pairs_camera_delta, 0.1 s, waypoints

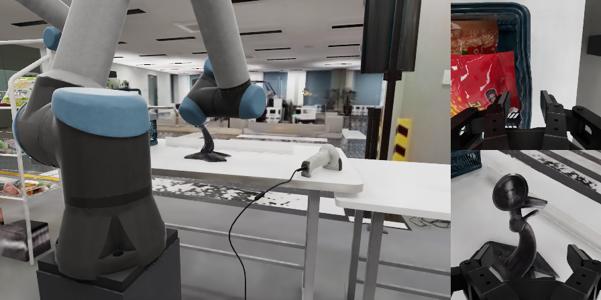R -59 -101 969, -14 42 90, 93 -25 26, 85. L -518 -155 1071, 0 98 19, -28 19 -94, 36. Camera 225, 0 -98 -19

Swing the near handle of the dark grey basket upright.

R: position x=+0 y=+0 z=+0 rotation rx=-0.3 ry=+0.0 rz=-0.7 grip=+1 | L: position x=+0 y=+3 z=+0 rotation rx=-0.2 ry=-0.5 rz=+0.2 grip=+1
